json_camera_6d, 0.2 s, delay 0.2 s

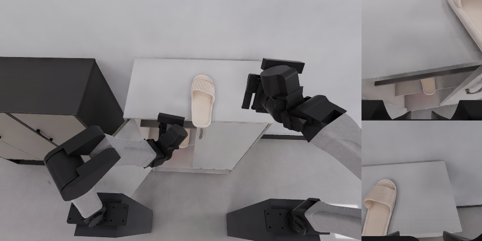R 239 -63 653, 5 -43 90, 100 9 -1, 69. L -41 69 865, 11 -40 91, 98 19 -3, 32. Camera 736, -1 -46 -89
{"right": {"position": [0.239, -0.063, 0.653], "rotation": [0.078, -0.897, -0.436, 0.996, 0.092, -0.010], "gripper": 0.069}, "left": {"position": [-0.041, 0.069, 0.865], "rotation": [0.158, -0.896, -0.415, 0.981, 0.189, -0.034], "gripper": 0.032}}

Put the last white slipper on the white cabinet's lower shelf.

{"right": {"position": [0.271, -0.054, 0.646], "rotation": [0.034, -0.923, -0.384, 0.999, 0.044, -0.017], "gripper": 0.074}, "left": {"position": [-0.032, 0.034, 0.818], "rotation": [0.162, -0.882, -0.442, 0.984, 0.180, 0.002], "gripper": 0.035}}
